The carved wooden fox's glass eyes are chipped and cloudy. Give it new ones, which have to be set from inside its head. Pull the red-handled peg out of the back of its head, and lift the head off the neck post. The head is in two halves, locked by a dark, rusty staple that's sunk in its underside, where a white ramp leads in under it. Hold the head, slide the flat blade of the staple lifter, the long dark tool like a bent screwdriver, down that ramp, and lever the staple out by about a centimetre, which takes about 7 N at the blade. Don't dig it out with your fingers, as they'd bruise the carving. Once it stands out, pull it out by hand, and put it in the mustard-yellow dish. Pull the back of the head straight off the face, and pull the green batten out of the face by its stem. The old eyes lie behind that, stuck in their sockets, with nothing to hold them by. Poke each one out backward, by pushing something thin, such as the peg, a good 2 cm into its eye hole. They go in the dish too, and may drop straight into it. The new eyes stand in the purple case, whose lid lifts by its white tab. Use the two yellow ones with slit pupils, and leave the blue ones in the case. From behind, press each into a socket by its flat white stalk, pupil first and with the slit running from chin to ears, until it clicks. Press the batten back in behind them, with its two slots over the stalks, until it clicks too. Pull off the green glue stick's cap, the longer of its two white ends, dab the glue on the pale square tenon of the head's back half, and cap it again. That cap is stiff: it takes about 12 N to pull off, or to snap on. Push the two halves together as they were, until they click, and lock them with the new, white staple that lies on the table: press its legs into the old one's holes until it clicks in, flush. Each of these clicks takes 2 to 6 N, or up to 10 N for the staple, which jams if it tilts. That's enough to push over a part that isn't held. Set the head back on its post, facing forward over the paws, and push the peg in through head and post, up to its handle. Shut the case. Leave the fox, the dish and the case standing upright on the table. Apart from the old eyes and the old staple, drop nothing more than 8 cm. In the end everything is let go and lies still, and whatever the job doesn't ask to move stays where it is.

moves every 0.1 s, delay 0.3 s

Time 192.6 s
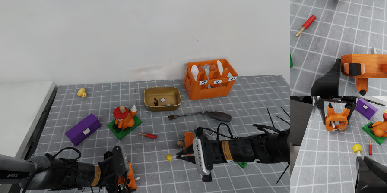C549 R523628297420559512497477597003 L486640288557580517528501404082

L536487514513513499490
L529490512511510499490
L524492510508506499490
L521494509506504500490
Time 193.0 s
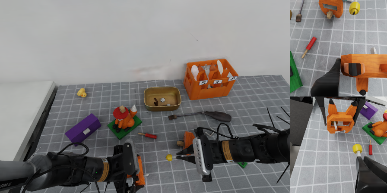C549 R523628297420559512497477597003 L495635290561577518514512402082

L518495509505503500490
L516495508504502500490
L513495507504501500490
L512495507504501500490
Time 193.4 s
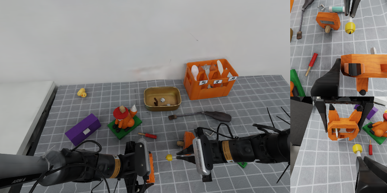C549 R523628297420559512497477597003 L502633292563575518505519402082

L511496507503501500490
L511496508503501499490
L511496507503501499490
L509495506
